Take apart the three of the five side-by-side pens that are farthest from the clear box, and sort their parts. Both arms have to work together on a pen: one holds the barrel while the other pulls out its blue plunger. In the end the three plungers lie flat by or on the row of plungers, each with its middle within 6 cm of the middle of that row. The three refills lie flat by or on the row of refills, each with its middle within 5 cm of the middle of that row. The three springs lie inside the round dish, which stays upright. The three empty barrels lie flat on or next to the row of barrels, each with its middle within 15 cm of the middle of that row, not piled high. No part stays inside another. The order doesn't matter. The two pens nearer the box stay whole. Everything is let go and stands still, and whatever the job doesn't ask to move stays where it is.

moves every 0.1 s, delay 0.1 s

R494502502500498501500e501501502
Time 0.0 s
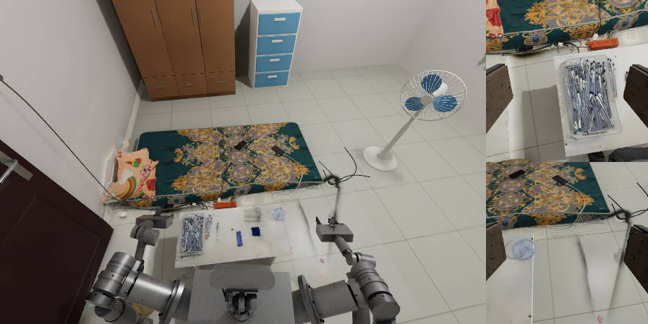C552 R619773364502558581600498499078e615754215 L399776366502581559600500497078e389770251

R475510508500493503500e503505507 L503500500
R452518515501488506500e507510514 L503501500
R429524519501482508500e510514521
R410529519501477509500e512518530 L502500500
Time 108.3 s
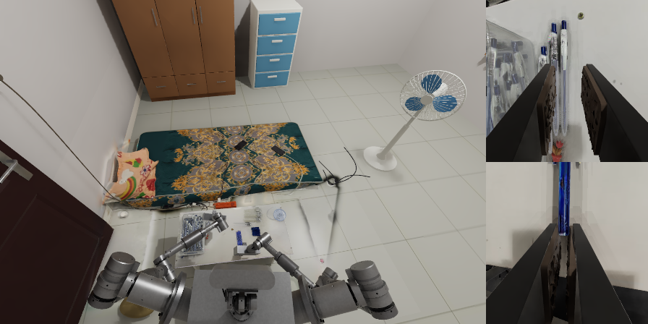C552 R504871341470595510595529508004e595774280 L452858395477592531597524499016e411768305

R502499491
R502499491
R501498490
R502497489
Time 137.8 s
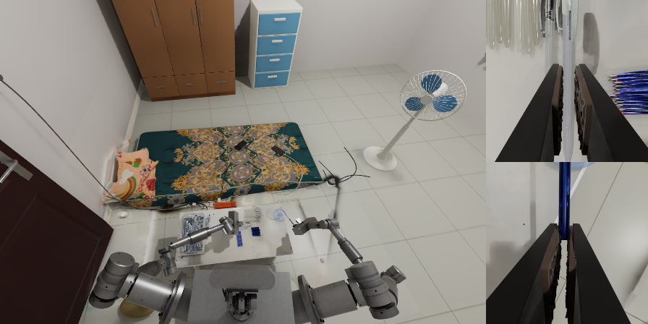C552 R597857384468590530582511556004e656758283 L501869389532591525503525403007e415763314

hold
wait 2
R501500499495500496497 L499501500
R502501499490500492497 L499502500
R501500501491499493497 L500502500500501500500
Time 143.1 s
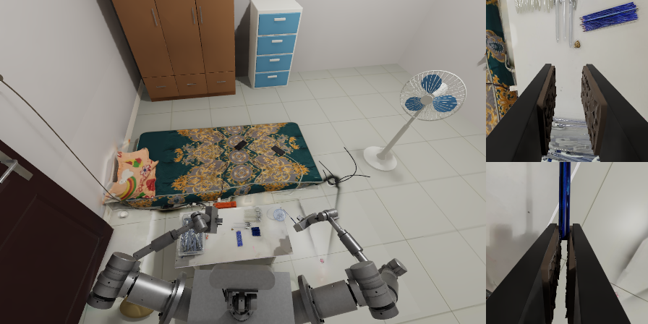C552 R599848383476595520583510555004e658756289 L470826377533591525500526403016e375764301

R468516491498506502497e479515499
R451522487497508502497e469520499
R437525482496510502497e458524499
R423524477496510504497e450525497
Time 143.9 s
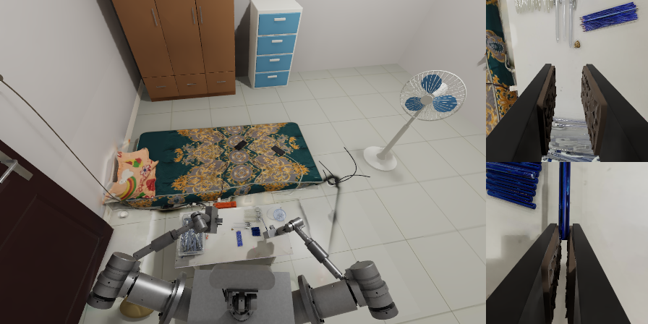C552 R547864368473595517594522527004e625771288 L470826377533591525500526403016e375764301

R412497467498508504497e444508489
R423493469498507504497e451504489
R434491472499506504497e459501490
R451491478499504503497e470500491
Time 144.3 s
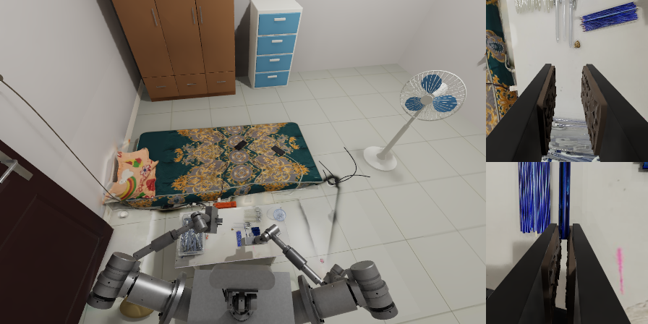C552 R512863355470594518595528514004e603774284 L470826377533591525500526403016e375764301

R471494487e481499495
R489497495e493500498
R497499499
hold
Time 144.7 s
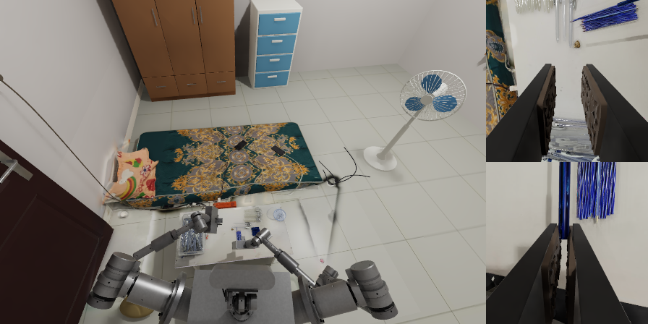C552 R501861350468593518595530512004e595774282 L470826377533591525500526403016e375764301

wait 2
R500500499492501499497
R500500499485501498497
R498498501483501497497
R498498501483500497497
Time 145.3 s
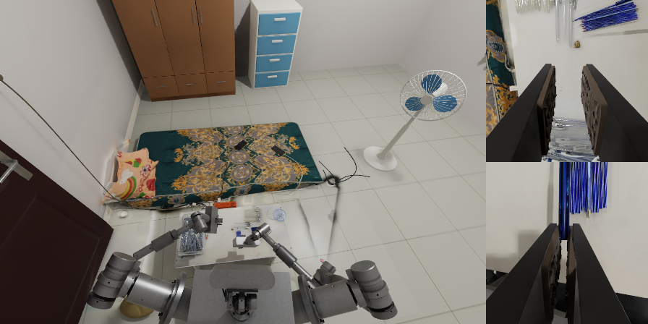C552 R502862350471596505596529506004e592772289 L470826377533591525500526403016e375764301

R498498501485500498497
R500499500487500498497
R499499501490500499497
R499499501493500499497
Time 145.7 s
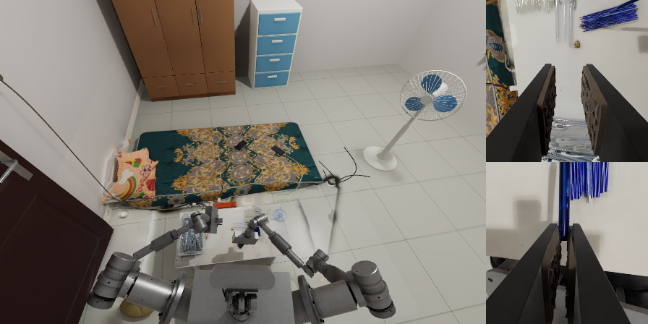C552 R502862350474595484596527501004e584767300 L470826377533591525500526403016e375764301

R499499500497500499497
hold
hold
hold
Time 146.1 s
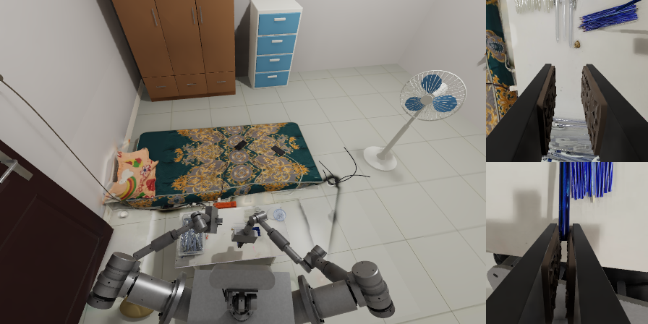C552 R501861351474595480596526500004e582766303 L470826377533591525500526403016e375764301

hold
R501502497501500501497
R502503493504500501497
R502505492505500501497
R503507491505500501497
R502507491506500501497
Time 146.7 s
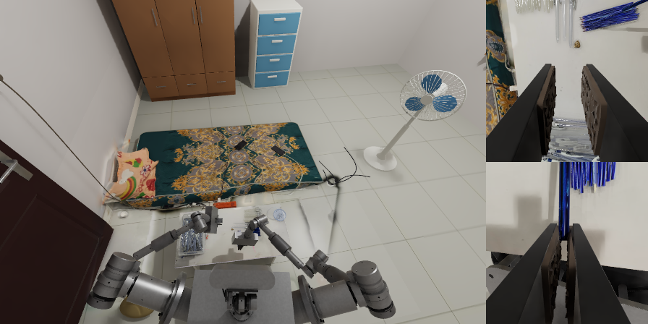C552 R502862347473595485596528501004e585768298 L470826377533591525500526403016e375764301

R502509491507500501497
R502509492507500501497
R502509492507500501497
R502509492507500501497
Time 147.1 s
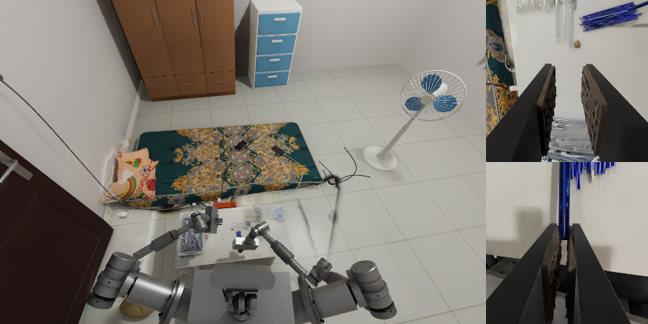C552 R502866344472596495596529504004e589771290 L470826377533591525500526403016e375764301

R502509491507500501497
R502508491506500501497
R502507490506500501497
R502503490504500500497
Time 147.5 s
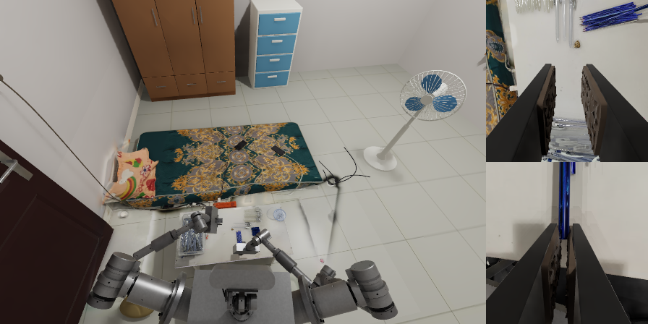C552 R503869341470595505595529507004e592773282 L470826377533591525500526403016e375764301

R503500489
R502496491
R502493491
R501474494
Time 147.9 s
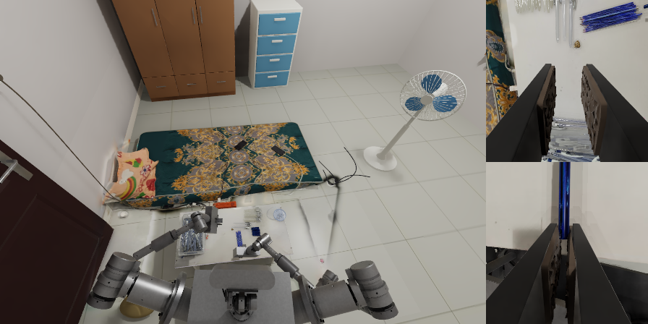C552 R503869337470595507595529507004e595774277 L470826377533591525500526403016e375764301

R501456498
R500472501506481500497
R500494500511463498497
R501500501512460497497
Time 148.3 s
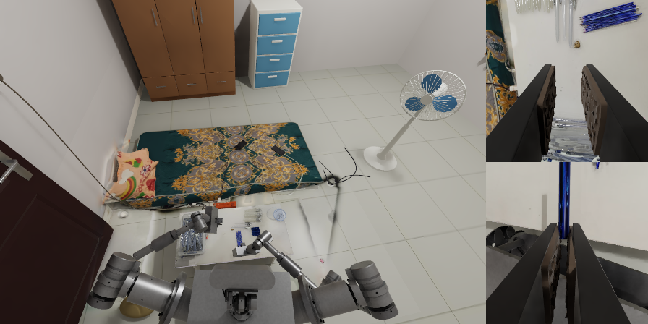C552 R503857336469595507592528528004e599775278 L470826377533591525500526403016e375764301

R501500501513460497497
R501500502513459497497
R501500502513459497497
R501500502508477499497
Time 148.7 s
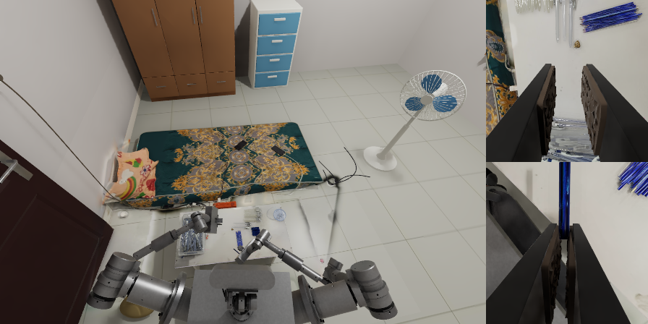C552 R504857336470595506557513581004e606773290 L470826377533591525500526403016e375764301

R501500501501496500497
hold
hold
hold
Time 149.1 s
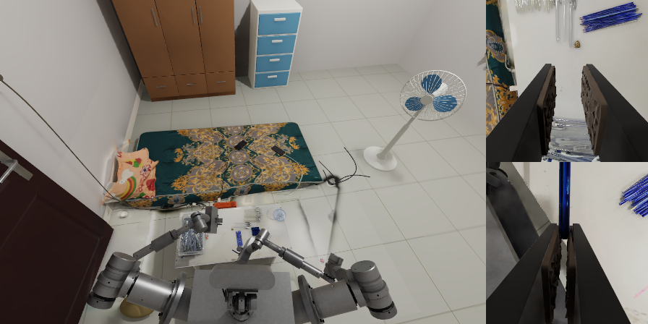C552 R503857336470595506546509588004e608772294 L470826377533591525500526403016e375764301

hold
R502502502501499500497e501500501
R509506508502495498497e503498506
R517512516502491497497e505496513
R524516525503487496497e508494519
R531517533504485495497e510492523
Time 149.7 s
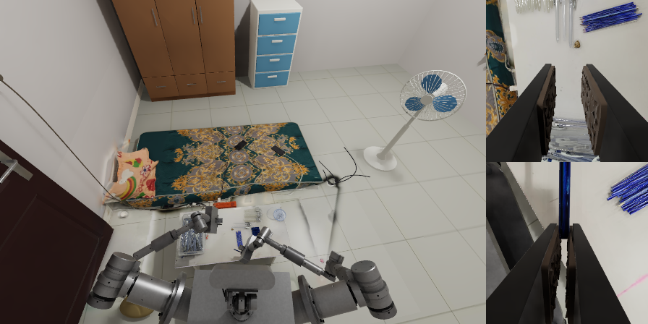C552 R508860341472596505537506593004e609771297 L470826377533591525500526403016e375764301

R535516539504484495497e511490525
R539515544504484495497e511489526
R541512548505484495497e512487527
R540508549505485495497e511486526
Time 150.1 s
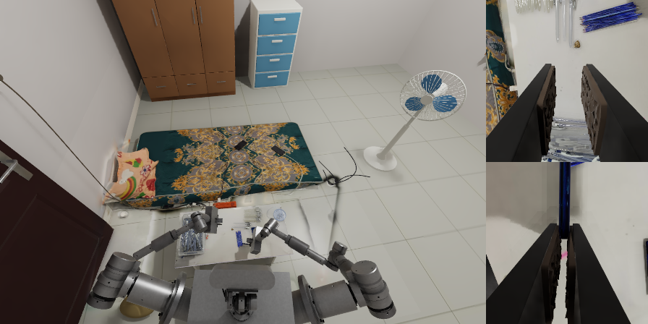C552 R523867357478597505513498599004e614767307 L470826377533591525500526403016e375764301

R536504545504488496497e509487523
R530501539504490497497e507489519
R524499532503492497497e506491514
R514499520502496498497e503494509
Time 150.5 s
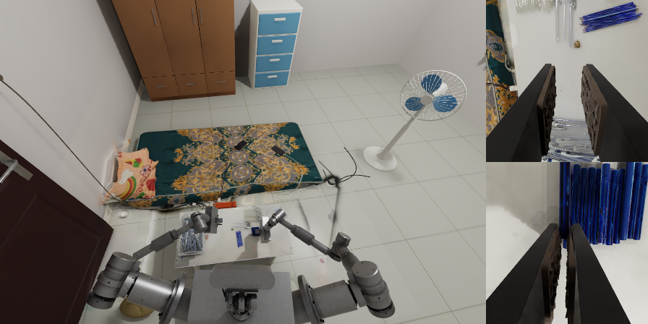C552 R538869375482598507494492599004e618762316 L470826377533591525500526403016e375764301

R505499507e502498503
hold
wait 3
R501504499e499501499
R502511499e497502498
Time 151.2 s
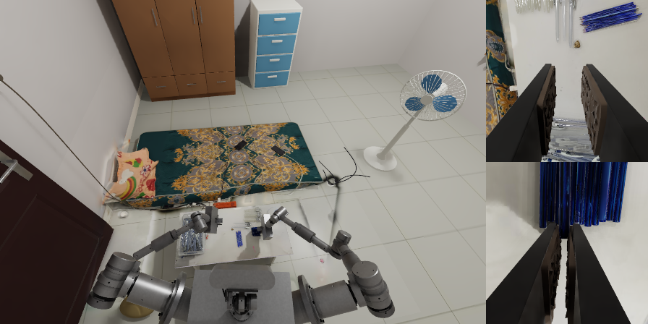C552 R540869378483598508492490599004e619761318 L470826377533591525500526403016e375764301

R502512499e496502498
R502506499e498501499
hold
hold
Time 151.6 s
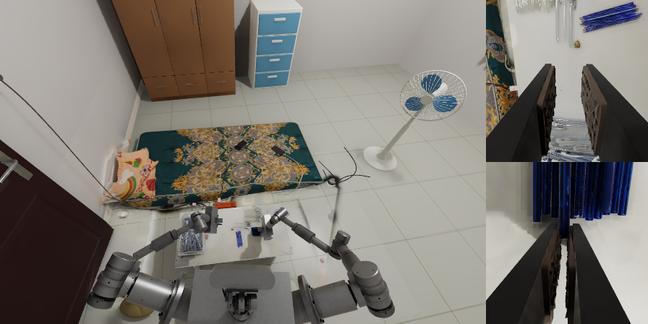C552 R542872379484598509492490599004e618761318 L470826377533591525500526403016e375764301

hold
hold
R500500500500500500515
R500500500500500500515
R500500501500500500508
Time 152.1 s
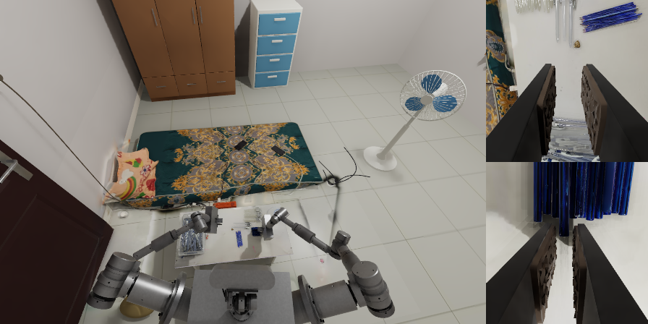C552 R542872379484598509492490599014e618761318 L470826377533591525500526403016e375764301

hold
hold
hold
R504484492
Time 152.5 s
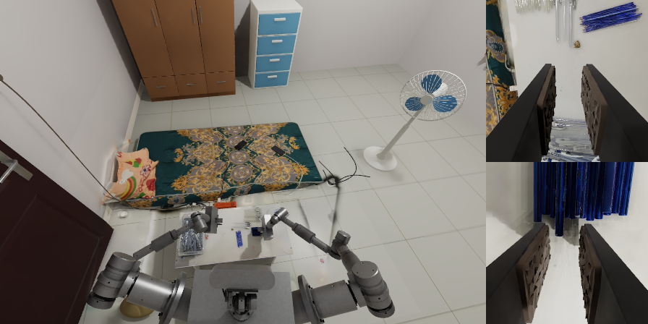C552 R542872379484598509492490599018e619761317 L470826377533591525500526403016e375764301

R508469485
R512462477
R518460474
R519459472
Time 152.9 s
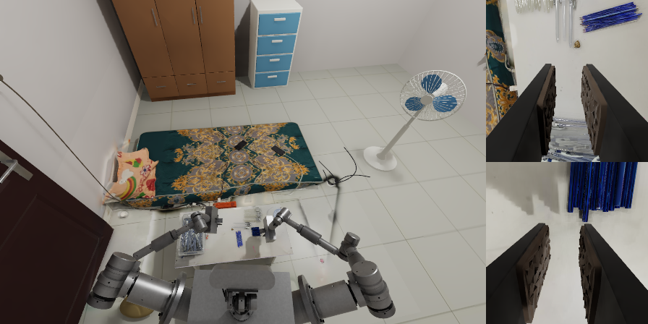C552 R544859371484598508491490599018e630760315 L470826377533591525500526403016e375764301

R519458471
R518459472
R518459472
R512477484
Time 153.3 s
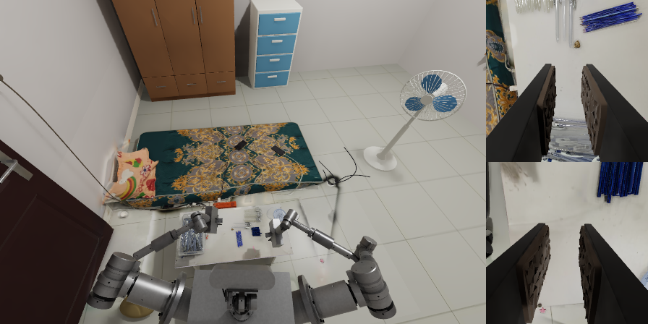C552 R551841358484598508491490599018e643757310 L470826377533591525500526403016e375764301

R503495496
hold
hold
hold
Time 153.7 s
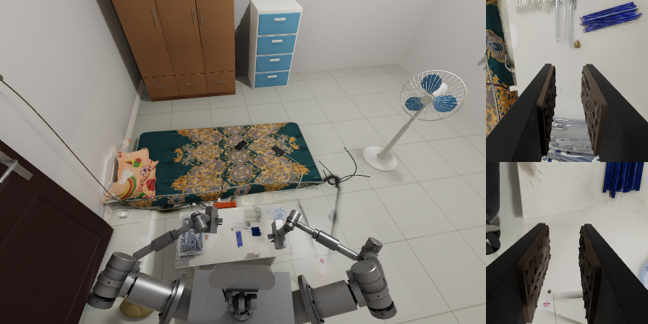C552 R553837355484598508491490599018e647756309 L470826377533591525500526403016e375764301

hold
hold
hold
hold
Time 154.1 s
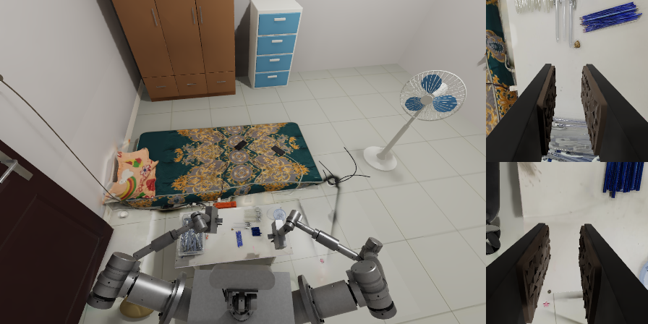C552 R553837355484598508491490599018e647756309 L470826377533591525500526403016e375764301

hold
hold
hold
hold
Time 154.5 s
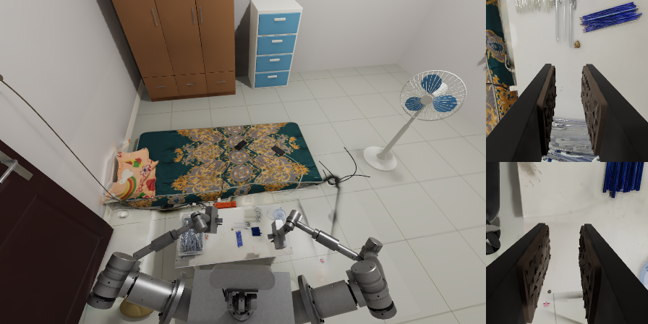C552 R553837355484598508491490599018e647756309 L470826377533591525500526403016e375764301

hold
hold
hold
hold
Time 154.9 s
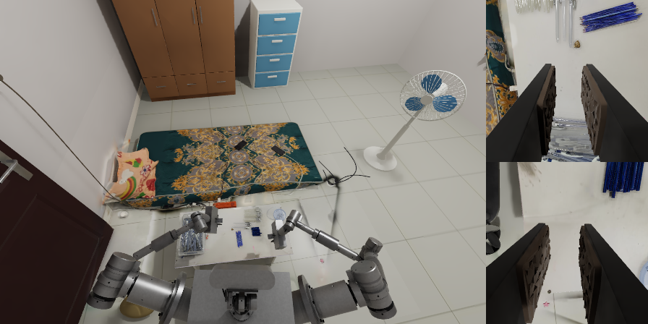C552 R553837355484598508491490599018e647756309 L470826377533591525500526403016e375764301

done
